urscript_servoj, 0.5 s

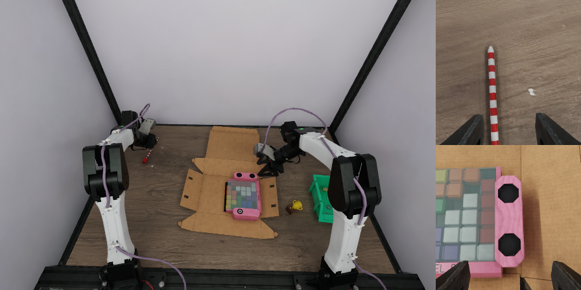R joints 10 116 92 -55 -37 -72, 395 -127 101, 3 62 -78, 100 -7 -2, 55. L joints 10 128 100 -26 17 19, 564 363 70, 60 -18 -78, -25 -97 3, 35. Camera -130 48 804, 68 0 -73, 2 -100 1
servoj([0.1814, 2.0228, 1.6017, -0.9653, -0.6521, -1.2625]) # right
rq_move(95) # right
servoj([0.1742, 2.2423, 1.7523, -0.4537, 0.2956, 0.3326]) # left
rq_move(154) # left

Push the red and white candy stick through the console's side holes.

rq_move(93) # right
servoj([0.1914, 2.2622, 1.7256, -0.3569, 0.2874, 0.3178]) # left
rq_move(153) # left
